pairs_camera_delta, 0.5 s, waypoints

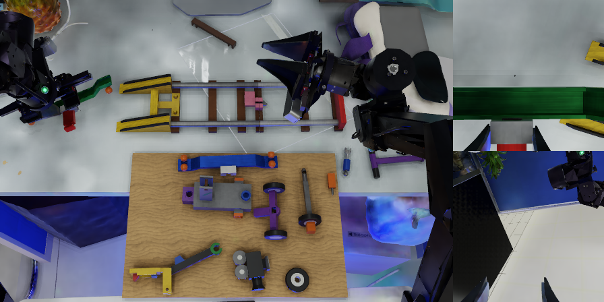R 62 -150 763, -96 -26 0, -22 79 -57, 33. L -291 -79 883, 17 19 97, 93 -36 -9, 28. Camera 855, 1 -37 -93

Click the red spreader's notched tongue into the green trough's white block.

R: position x=+0 y=+0 z=+0 grip=+1 | L: position x=-23 y=+3 z=+17 rotation rx=+10.0 ry=-5.8 rz=+13.4 grip=-28
